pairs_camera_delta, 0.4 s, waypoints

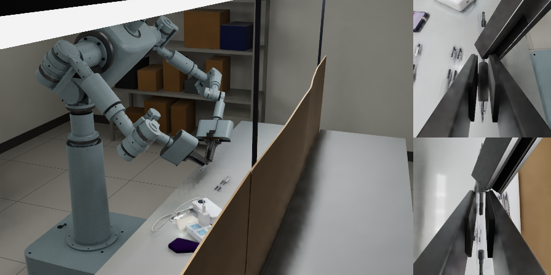R -11 105 1977, 78 47 41, 62 -61 -48, 9. L 10 88 2002, -20 89 -42, -93 -3 37, 10. Camera 867, 0 -94 -34

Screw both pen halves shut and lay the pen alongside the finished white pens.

R: position x=+3 y=-3 z=-3 rotation rx=+4.6 ry=-4.0 rz=+11.1 grip=-6 | L: position x=-6 y=+1 z=+2 rotation rx=-5.5 ry=+5.4 rz=-13.8 grip=-5
